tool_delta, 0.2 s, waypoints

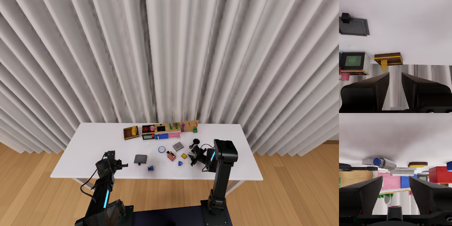R 163 983 487, -59 51 62, -72 0 -69, 44. L -341 862 377, -7 64 77, -100 -1 -8, 18. Camera 1016, 0 73 68, 100 0 0

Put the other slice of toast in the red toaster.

R506520494498500500501 L500500500500500500499
